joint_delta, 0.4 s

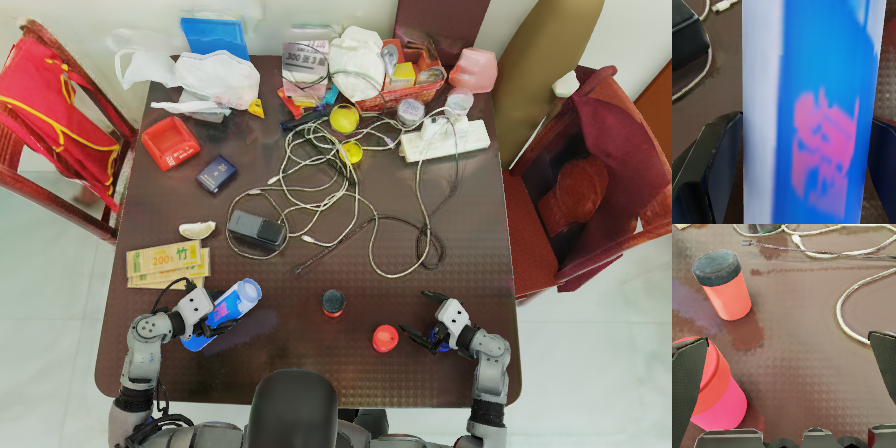R joints -10 -49 -17 -3 33 22 72, 268 -195 109, 47 80 -36, 83 -55 -13, 81. L joints -6 64 27 -24 -36 47 -66, 248 185 129, 42 -71 -56, -85 -53 4, 57. Camera 76 -40 1108, 35 2 -94, 6 -100 0

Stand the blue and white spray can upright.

R500500500500500500500501 L513362538527497387501460
